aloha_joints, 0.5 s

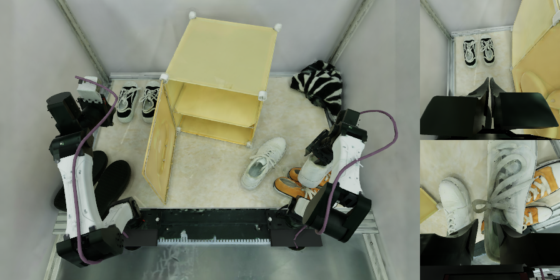R joints -27 69 56 -60 -4 21, 205 -378 140, 30 -7 -95, -71 -68 -17, 37. L joints 18 56 67 -35 26 10, 303 336 327, 92 -15 -36, -16 -99 1, 0. Camera -172 -5 945, 49 2 -87, 0 -100 -2
[0.314, 0.977, 1.169, -0.608, 0.450, 0.183, 0.00, -0.469, 1.198, 0.973, -1.050, -0.067, 0.364, 0.43]

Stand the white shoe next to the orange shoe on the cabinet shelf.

[0.314, 0.977, 1.169, -0.608, 0.450, 0.183, 0.00, -0.453, 1.197, 0.914, -0.959, -0.060, 0.401, 0.44]
